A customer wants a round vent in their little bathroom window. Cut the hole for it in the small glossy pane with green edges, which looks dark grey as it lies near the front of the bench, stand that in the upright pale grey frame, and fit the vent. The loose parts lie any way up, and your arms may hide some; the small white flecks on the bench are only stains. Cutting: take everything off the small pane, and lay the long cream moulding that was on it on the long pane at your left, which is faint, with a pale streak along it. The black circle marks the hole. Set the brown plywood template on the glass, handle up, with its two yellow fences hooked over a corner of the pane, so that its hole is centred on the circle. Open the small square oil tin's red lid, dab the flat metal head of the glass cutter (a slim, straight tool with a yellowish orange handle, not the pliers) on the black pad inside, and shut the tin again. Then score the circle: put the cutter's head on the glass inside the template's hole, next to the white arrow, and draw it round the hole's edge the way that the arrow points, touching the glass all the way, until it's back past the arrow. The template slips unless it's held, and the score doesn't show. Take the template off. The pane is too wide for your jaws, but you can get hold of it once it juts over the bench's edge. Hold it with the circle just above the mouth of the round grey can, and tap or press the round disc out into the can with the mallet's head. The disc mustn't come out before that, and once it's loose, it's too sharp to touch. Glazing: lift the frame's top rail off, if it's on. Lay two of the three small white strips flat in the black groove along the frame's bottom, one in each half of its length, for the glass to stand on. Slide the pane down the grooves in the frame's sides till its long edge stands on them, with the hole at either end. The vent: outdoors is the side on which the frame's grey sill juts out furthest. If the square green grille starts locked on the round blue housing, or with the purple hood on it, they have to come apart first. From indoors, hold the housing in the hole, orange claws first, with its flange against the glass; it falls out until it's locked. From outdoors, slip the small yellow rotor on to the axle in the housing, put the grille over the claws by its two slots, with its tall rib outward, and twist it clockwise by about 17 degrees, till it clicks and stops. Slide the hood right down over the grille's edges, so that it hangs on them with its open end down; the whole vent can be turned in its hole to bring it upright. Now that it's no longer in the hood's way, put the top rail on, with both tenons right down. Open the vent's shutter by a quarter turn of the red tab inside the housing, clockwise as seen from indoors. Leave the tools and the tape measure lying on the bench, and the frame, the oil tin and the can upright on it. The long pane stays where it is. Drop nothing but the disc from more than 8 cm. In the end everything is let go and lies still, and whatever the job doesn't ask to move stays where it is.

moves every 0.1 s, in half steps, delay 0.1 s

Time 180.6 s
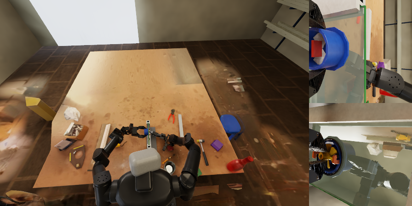C551 R481796389407492536501402482015e569730326 L477798388594534509509502400070e396746304

R477500498
R477500498
R477500498
R486500499
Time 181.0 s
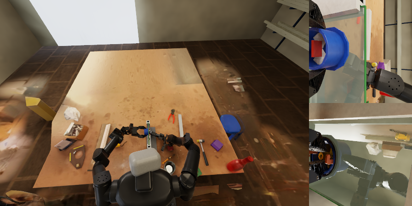C551 R477796389407492536501402482015e567730327 L477798388594534510510502400070e396746304

R493500498
R493500498
R493500498
R494500499
R494500499
R493500498
R493500498
R494500499
R494500499
R494500499
R493500498
R494500499
R494500499500500500517
